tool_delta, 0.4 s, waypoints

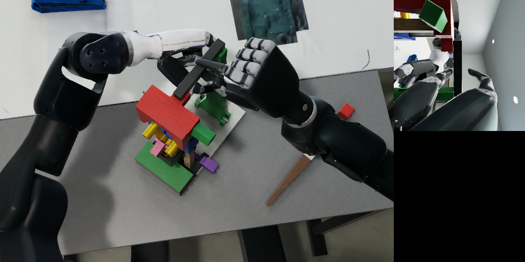R 6 706 292, -92 -2 39, 2 -100 -1, 28, tips 20 92 173, 21 140 190, 2 93 123, -16 98 125, -34 101 121. L 33 836 324, 70 49 -52, 61 -3 79, 29, tips 11 91 169, 14 140 181, 20 94 118, 37 92 111, 53 94 119. Camera 1018, 0 96 27, 100 0 0

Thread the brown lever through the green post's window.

R507486473515498494505t500500500i500500500r500500500 L513494476494495501505t500500500
